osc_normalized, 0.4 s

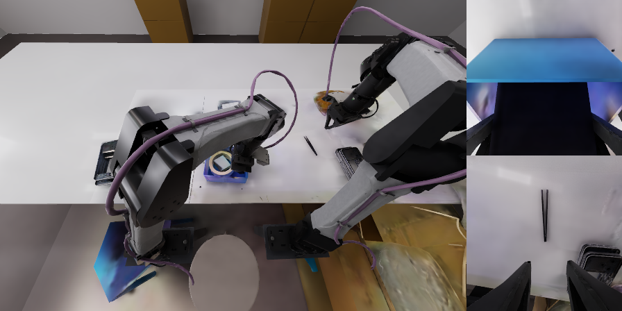R 366 -395 153, 0 -1 -100, 26 -97 1, 31. L 264 -36 88, 3 24 -97, -99 10 -1, 78. Camera 53 -6 550, 44 -3 -90, -3 -100 2

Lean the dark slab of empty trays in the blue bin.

[0.000, 0.000, 0.000, 0.000, 0.000, 0.000, 0.31, -0.001, -0.015, -0.059, 0.000, 0.000, 0.000, 0.17]
